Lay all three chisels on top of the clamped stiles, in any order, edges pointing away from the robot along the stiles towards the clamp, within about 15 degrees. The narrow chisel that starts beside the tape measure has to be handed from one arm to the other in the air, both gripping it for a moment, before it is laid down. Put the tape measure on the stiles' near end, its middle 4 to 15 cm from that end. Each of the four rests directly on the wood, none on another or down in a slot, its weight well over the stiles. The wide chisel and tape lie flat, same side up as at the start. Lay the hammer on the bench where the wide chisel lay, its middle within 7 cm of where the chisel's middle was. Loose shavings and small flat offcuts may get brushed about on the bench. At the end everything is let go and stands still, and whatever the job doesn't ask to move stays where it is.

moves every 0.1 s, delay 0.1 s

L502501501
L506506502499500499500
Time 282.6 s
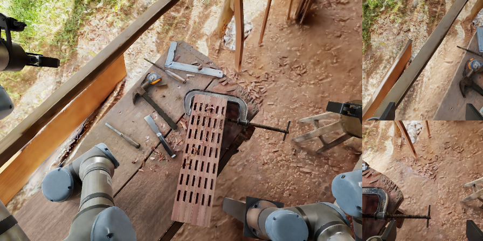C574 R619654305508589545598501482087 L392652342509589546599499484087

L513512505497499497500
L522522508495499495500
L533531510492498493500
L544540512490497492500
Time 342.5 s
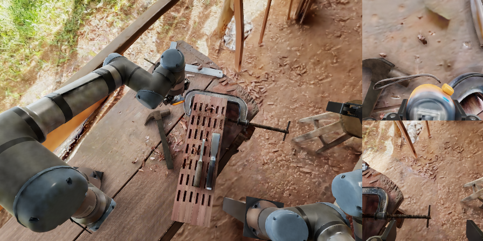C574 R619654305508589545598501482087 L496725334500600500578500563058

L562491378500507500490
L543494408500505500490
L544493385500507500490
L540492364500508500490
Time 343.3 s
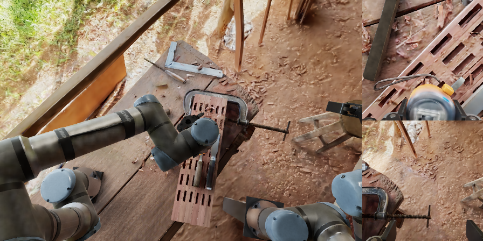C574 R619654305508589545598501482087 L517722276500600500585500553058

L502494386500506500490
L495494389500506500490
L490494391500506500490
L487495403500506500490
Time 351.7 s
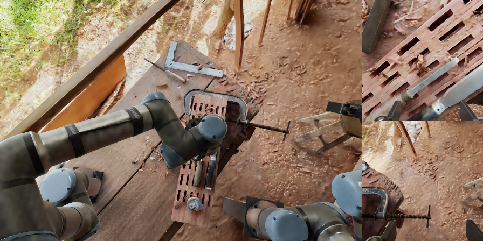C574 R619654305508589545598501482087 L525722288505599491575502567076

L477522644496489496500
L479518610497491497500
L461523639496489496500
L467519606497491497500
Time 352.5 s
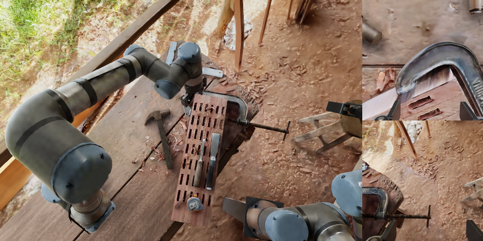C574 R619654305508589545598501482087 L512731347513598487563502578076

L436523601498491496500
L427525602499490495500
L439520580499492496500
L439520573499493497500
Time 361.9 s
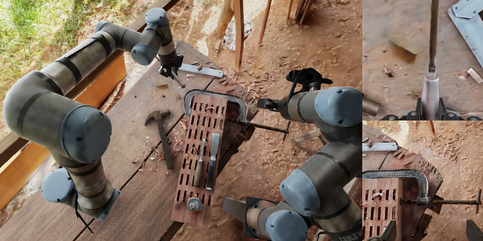C574 R569674310502595531598505481087 L490729371516597482575500566022

R410538464496501497500
R411538455498500496500
R407541444499500496500
R405543433500500495500
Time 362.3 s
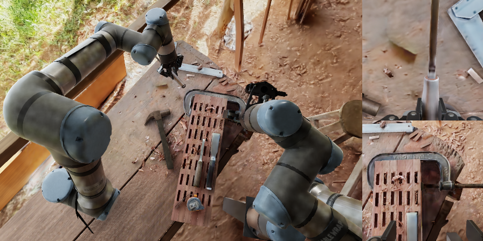C574 R546683302504596528598502480087 L490729371516597482575500566022

R409543424502500495500
R416542418504500496500
R425540415506499496500
R435538415507499497500
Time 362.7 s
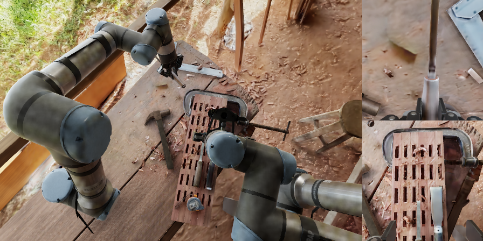C574 R523694284508595530598498480087 L490729371516597482575500566022

R445535417508499498500
R455531421508499499500
R463527426508498500500
R471523434507498501500
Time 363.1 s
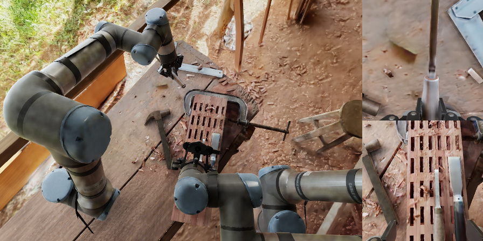C574 R509702265509593536598498481087 L490729371516597482575500566022

R478520444506498501500
R485516455505499501500
R490511468504499501500
R494507480
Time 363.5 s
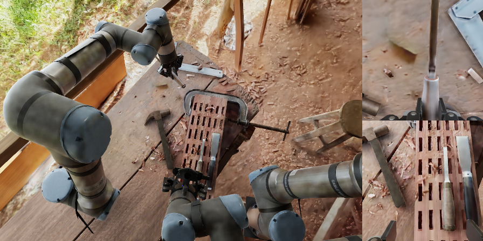C574 R504706252508591540598499482087 L490729371516597482575500566022

R497504488
R499503494
R500502497
hold
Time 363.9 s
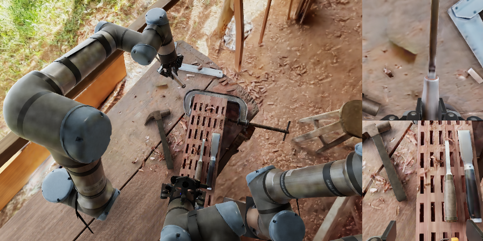C574 R503707249507591541598500483087 L490729371516597482575500566022

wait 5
L507498489500503500490
L525492459500510501490
L547483413500522501490
L565476360500534501490
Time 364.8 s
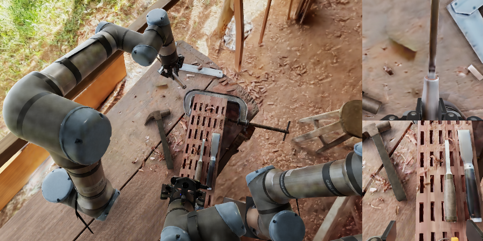C574 R503707249507591542599500483087 L493728365515597481578500562022

L555479376500531500490
L538485405500523500490
L535484380500529500490
L532481344500537500490
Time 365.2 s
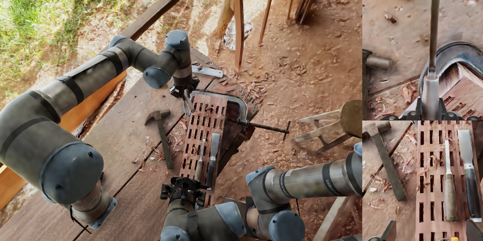C574 R503707249507591542599500483087 L505723336510597478591500542022

L525484364500533500490
L516489396500525500490
L506489381500529500490
L496490366500533501490
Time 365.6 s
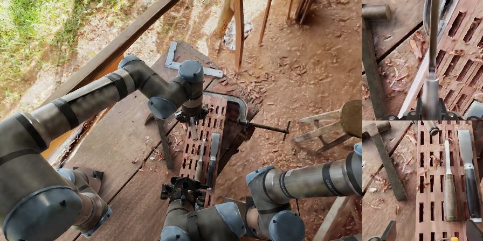C574 R503707249507591542599500483087 L510719305504597476599500517022

L494492386500528501490
L488493386500529501490
L486495410500523500490
L488497436500517500490
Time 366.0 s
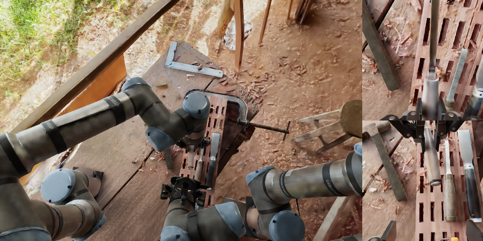C574 R503707249507591542599500483087 L508717277498597476600500492022

L491499460500511500490
L494500478500506500490
L496500489
L498500495
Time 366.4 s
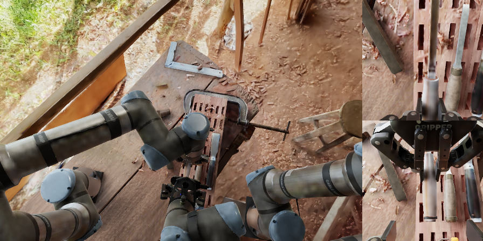C574 R503707249507591542599500483087 L506716267496597476599500483022

L498500497
L499501499
hold
hold
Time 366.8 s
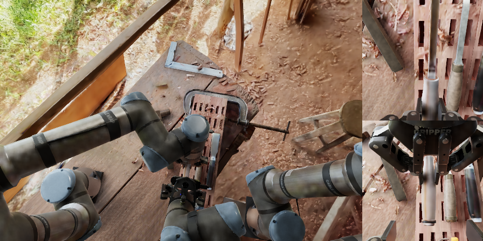C574 R503707249507591542599500483087 L506716266496597476598500483022

hold
hold
R500503501500500500460
R500507503500500500460
R500510504500500500460
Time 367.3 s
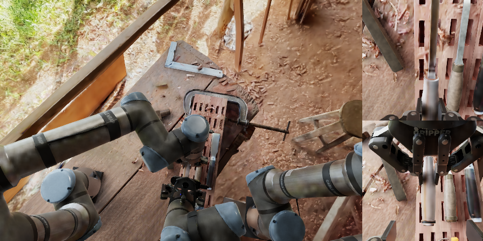C574 R503707249507591542599500483087 L506716266496597476598500482022

R500511504
R500512504500500499472
R500511504500500499486
R501510504
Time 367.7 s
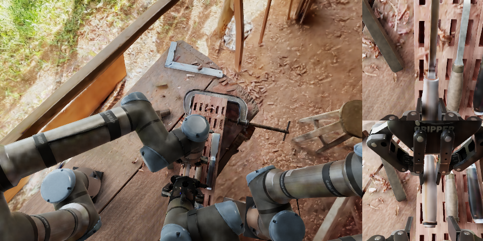C574 R503710250507591541598500483047 L506717267496597476598500483022

R501510504
R501509504
R501508504
R501507503
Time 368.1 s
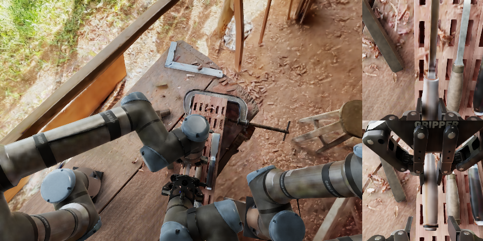C574 R503712251508591541598500483047 L506717267496597476598500483022

R501507503
R501506503
R501506503
R501505503
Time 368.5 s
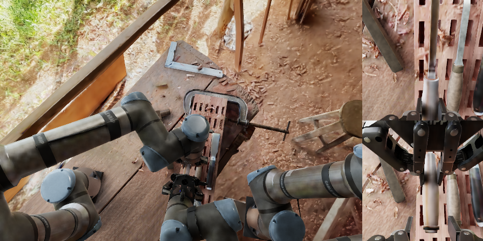C574 R503713252508591541598499483047 L506717267496597476598500483022

R501505503
R501505502
R501505502
R501505502
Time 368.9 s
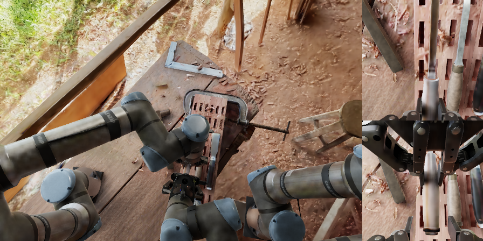C574 R503714252508591541598499483047 L506717267496597476598500483022

R501505502
R501505503
R501505503
R501505503
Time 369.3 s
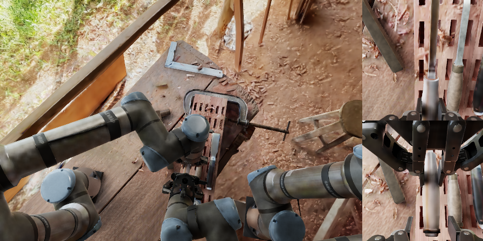C574 R503715252508591541598499483047 L506717267496597476598500483022

R501504502
R501503502
R501502501
R501502501
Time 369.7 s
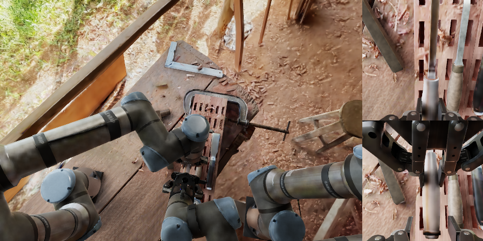C574 R503716253508591541598499483047 L506717267496597476598500483022

R501502501
hold
hold
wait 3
R500499500500500500460
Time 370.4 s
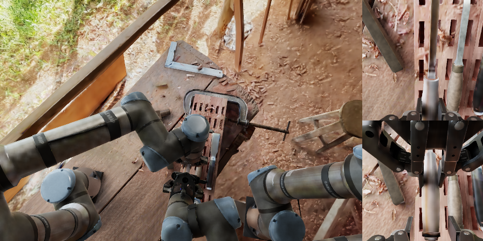C574 R503716253508591541598499483047 L506717267496597476598500483022

R500499500500500500460
R500499500500500500460
hold
R499499500500500500464
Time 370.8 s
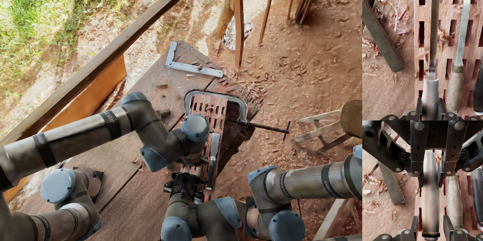C574 R503716253508591542598499483023 L506717267496597476598500483022

R499499500500500500477
R499499500500500500477
R499500500500500501477
hold
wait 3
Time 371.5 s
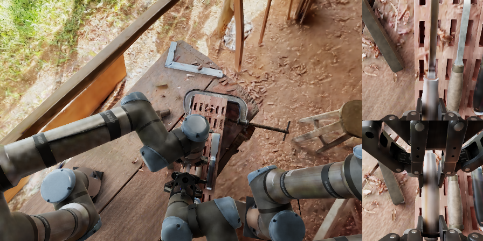C574 R503716253508591541598499483023 L506717267496597476598500483022

hold
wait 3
L500500500500500500533
L500500500500500500533
L500499500500500500533
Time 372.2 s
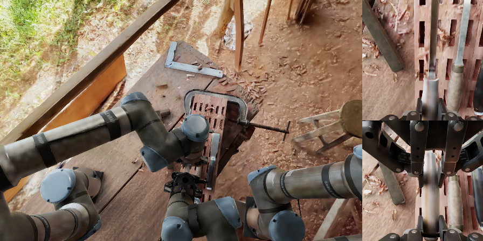C574 R503716253508591541598500483023 L506717267496597476598500483022

L500499500500500500533
R501503500 L500495501500500500523
R501506500 L500492502500500500508
R501509500 L501488503
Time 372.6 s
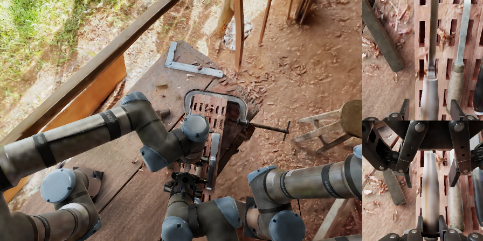C574 R503717253507591541598500483023 L506716267496597476598500483055

R500511500 L501486504
R500512500 L500485505
R500512500 L499485505
R500513500 L498485506
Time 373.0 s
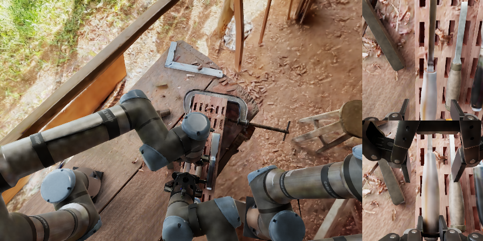C574 R503719253507591541598500483023 L506713267496597476598500483055

R500513500 L497485506
R500513500 L496485507
R500513500 L495485507
R500513500 L495485507
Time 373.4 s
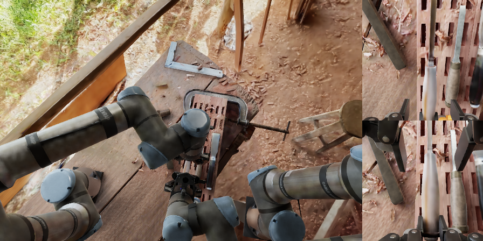C574 R503722253507591541598500483023 L505709269496597476598500483055

R501513500 L494486507
R501513500 L494486508
R501512500 L494486508
R500512500 L494487508
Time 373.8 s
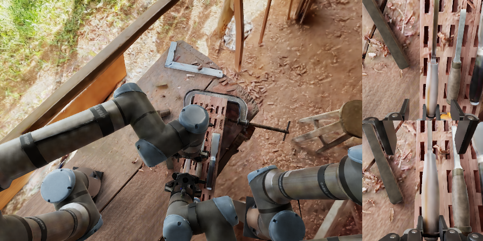C574 R503725253507591541598500483023 L504706270496597476598500483055

R500512500 L494487507
R500510500 L495489506
R500509500 L495490506
R500508500 L495491505
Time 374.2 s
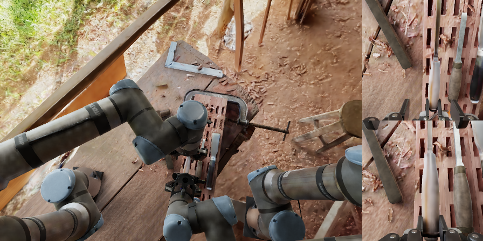C574 R503727253507591541598500483023 L503703272496597476598500483055

R500508500 L495492505
R501508500 L496492505
R501507500 L496493505
R501507500 L497493505
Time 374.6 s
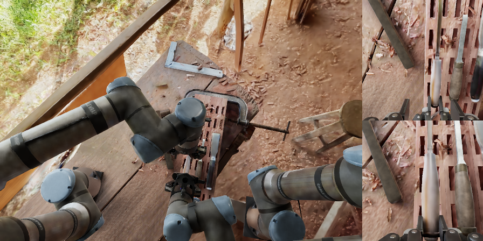C574 R503729253507591541598500483023 L502701273496597476598500483055

R500506500 L497494504
R500506500 L497494504
R500504500 L498495503
R500504500 L498497503
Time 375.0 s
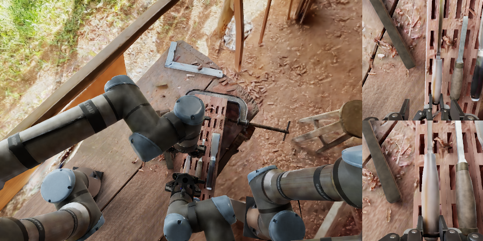C574 R503730253507591541598500483023 L501699273496597476598500483055

R500504500 L499498502
R501505500 L499499502
R501505500
R501505500
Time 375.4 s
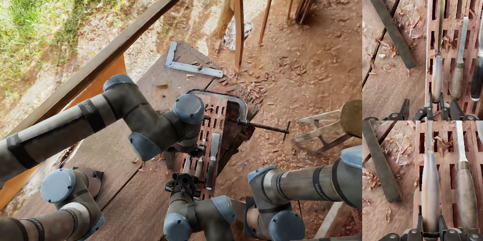C574 R503731253507591541598500483023 L501699274496597476598500483055

R500505500
R500505500
R500505500
R500505500
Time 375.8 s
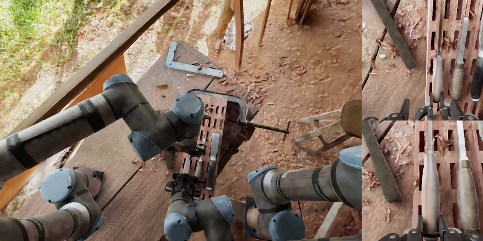C574 R503732253507591541598500483023 L501699274496597476598500483055

R501505500
R501505500
R501504500
R500503500
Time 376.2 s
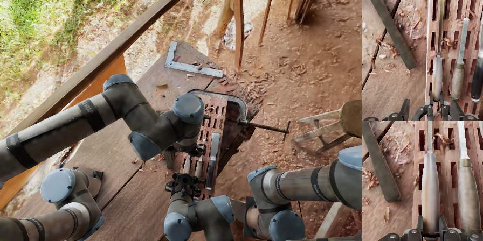C574 R503733253507591541598500483023 L501699274496597476598500483055

R500502500
hold
hold
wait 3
R500500500500500499514
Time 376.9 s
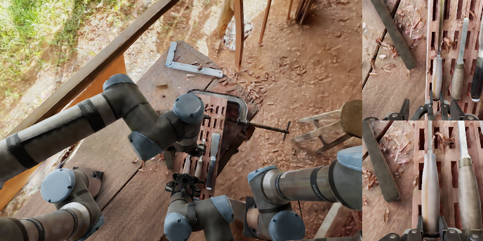C574 R503734253507591542598500483023 L501699274496597476598500483055

R500500500500500499512
R500499500500500500512
R500499500500500500512
R500493500500500500510
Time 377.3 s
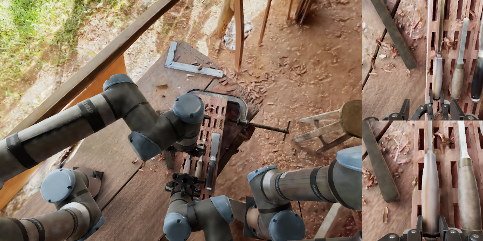C574 R503734253508591542599499483035 L501699274496597476598500483055

R500488500
R499470500
R499454500
R500441500
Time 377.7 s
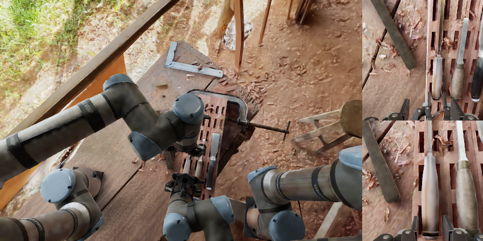C574 R503729253508591542599499483034 L501699274496597476598500483055

R500432500
R501446500
R501462500
R501478500
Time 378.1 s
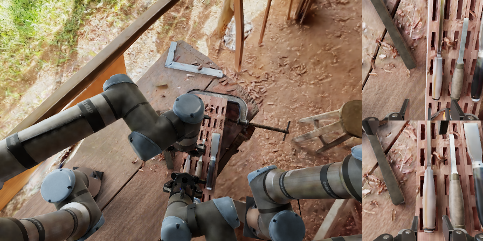C574 R503715253508591542599499483034 L501699274496597476598500483055

R500489500
R500495500
R500498500
hold
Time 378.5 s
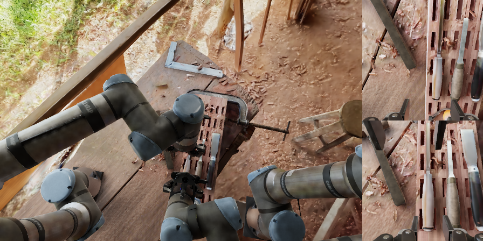C574 R503712253508591542599499483034 L501699274496597476598500483055

hold
hold
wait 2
R500502500
hold
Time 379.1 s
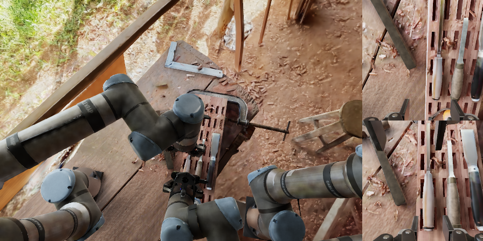C574 R503712253508591542599500483034 L501699274496597476598500483055

hold
hold
hold
hold
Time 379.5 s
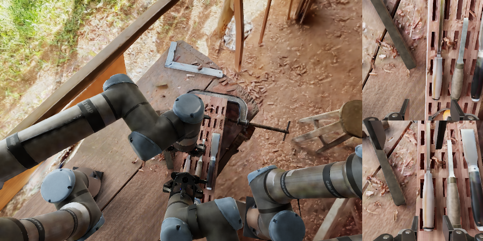C574 R503712253508591542599499483034 L501699274496597476598500483055

hold
hold
hold
hold
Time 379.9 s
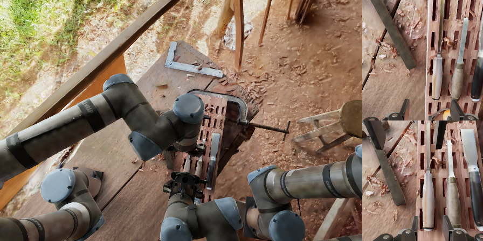C574 R503713253508591542599499483034 L501699274496597476598500483055

hold
hold
hold
hold
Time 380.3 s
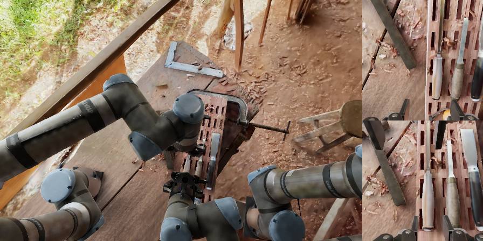C574 R503712253508591542599499483034 L501699274496597476598500483055

hold
hold
hold
hold
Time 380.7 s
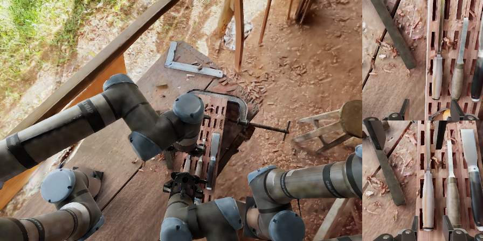C574 R503712253508591542599499483034 L501699274496597476598500483055

done
